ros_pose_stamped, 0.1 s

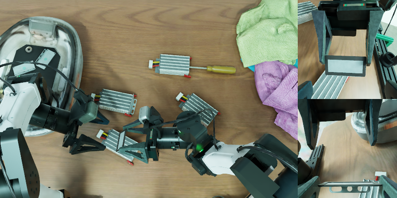R 192 83 126, 3 99 -17, 91 -9 -40, 64. L 199 143 153, -19 -88 -44, -93 1 38, 77. Camera 30 27 906, 33 -1 -94, 0 -100 1
right_pose: {position: {x: 0.1915, y: 0.0831, z: 0.1261}, orientation: {x: -0.647, y: -0.407, z: -0.359, w: 0.536}}
right_gripper: {position: 0.0636}
left_pose: {position: {x: 0.1988, y: 0.1425, z: 0.1530}, orientation: {x: 0.662, y: -0.531, z: 0.236, w: 0.474}}
left_gripper: {position: 0.0774}

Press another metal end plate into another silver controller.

right_pose: {position: {x: 0.1832, y: 0.0650, z: 0.1117}, orientation: {x: -0.698, y: -0.420, z: -0.367, w: 0.448}}
right_gripper: {position: 0.0504}
left_pose: {position: {x: 0.2064, y: 0.1522, z: 0.1411}, orientation: {x: 0.725, y: -0.503, z: 0.167, w: 0.440}}
left_gripper: {position: 0.0777}
